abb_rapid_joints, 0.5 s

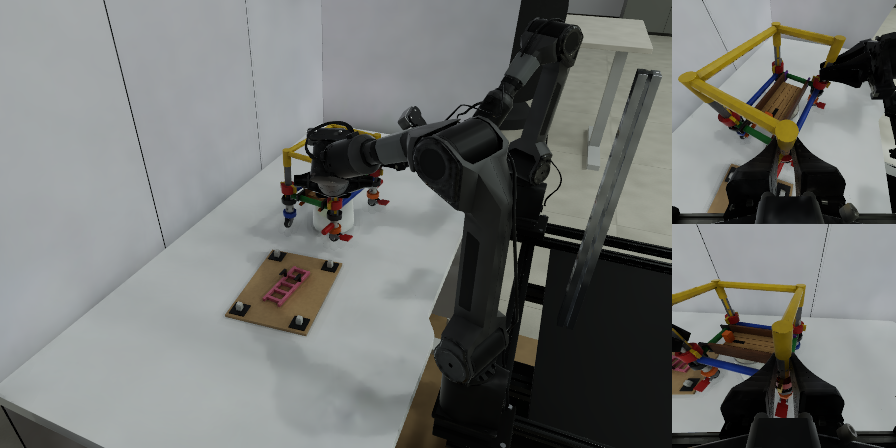R joints 57 83 -28 70 -49 -40, 305 -134 148, 93 11 -35, 11 -99 -1, 14. L joints -24 93 -62 -59 38 85, 330 35 151, 28 -71 -65, -93 -37 0, 14. Camera -31 842 643, 34 -77 -55, -91 -41 0
T_ROB_R: MoveAbsJ [57.0,82.7,-28.0,70.2,-49.1,-40.2], vmax, fine, tool0;
T_ROB_R: g_MoveTo 14.4;
T_ROB_L: MoveAbsJ [-24.5,93.0,-61.8,-58.6,37.8,85.3], vmax, fine, tool0;
T_ROB_L: g_MoveTo 14.5;

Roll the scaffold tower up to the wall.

T_ROB_R: MoveAbsJ [57.4,80.2,-29.6,74.1,-48.3,-46.1], vmax, fine, tool0;
T_ROB_R: g_MoveTo 0.0;
T_ROB_L: MoveAbsJ [-24.5,91.9,-63.9,-55.4,39.5,81.2], vmax, fine, tool0;
T_ROB_L: g_MoveTo 0.0;
